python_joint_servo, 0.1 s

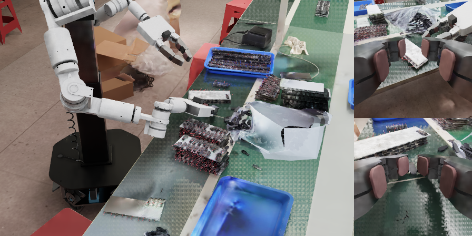R joints 108 -43 -111 -62 116 54 -87, 580 -356 21, 57 66 -49, 75 -66 -3, 20. L joints -81 -102 160 -114 28 60 -13, 491 -156 171, 58 -67 -46, -76 -64 -4, 44. Torso joints 330. Base. Camera 198 -2036 1131, 11 82 -56, 99 -13 0
right.servo_j([1.890, -0.756, -1.932, -1.090, 2.018, 0.944, -1.523])
right.gripper.move(0.020)
left.servo_j([-1.414, -1.773, 2.794, -1.981, 0.490, 1.039, -0.225])
left.gripper.move(0.044)
torso.move(0.330)
base.move(0.000, 0.000, 0.000)

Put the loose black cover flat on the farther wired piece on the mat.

right.servo_j([1.884, -0.754, -1.930, -1.096, 2.019, 0.942, -1.523])
left.gripper.move(0.047)
base.move(0.000, 0.000, -0.001)
